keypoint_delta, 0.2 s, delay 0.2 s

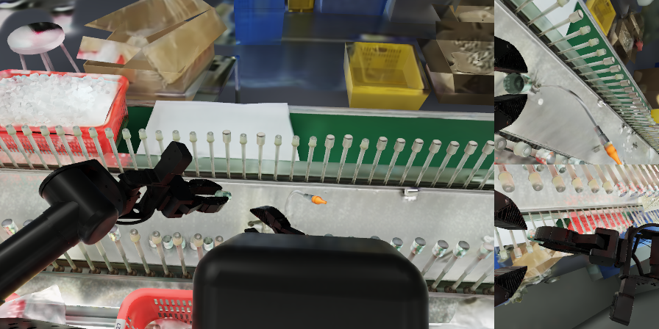R 19 680 450, -59 22 78, 22 -88 41, 44. L -63 735 558, 69 58 43, 49 6 -87, 26. Camera 1063, 0 75 67, 100 0 0

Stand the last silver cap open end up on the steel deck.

R509485490506521492502516502 L513527555468539480486539466
